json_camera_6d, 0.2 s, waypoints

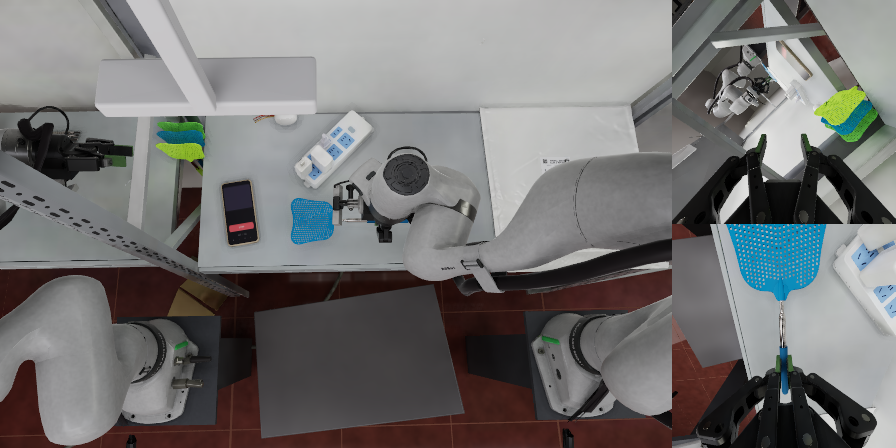R 100 -10 1035, -3 20 98, -1 -98 20, 12. L -452 -146 981, 98 3 18, -14 -47 87, 59. Camera 1364, 0 -25 -97
{"right": {"position": [0.100, -0.010, 1.035], "rotation": [-1.000, 0.003, -0.026, -0.008, -0.980, 0.197], "gripper": 0.012}, "left": {"position": [-0.452, -0.146, 0.981], "rotation": [-0.116, 0.880, 0.461, -0.143, -0.474, 0.869], "gripper": 0.059}}

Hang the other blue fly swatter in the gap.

{"right": {"position": [0.044, -0.012, 0.997], "rotation": [-0.977, -0.214, 0.013, 0.215, -0.971, 0.108], "gripper": 0.000}, "left": {"position": [-0.427, -0.137, 0.971], "rotation": [-0.005, 0.969, 0.247, -0.038, -0.247, 0.968], "gripper": 0.058}}
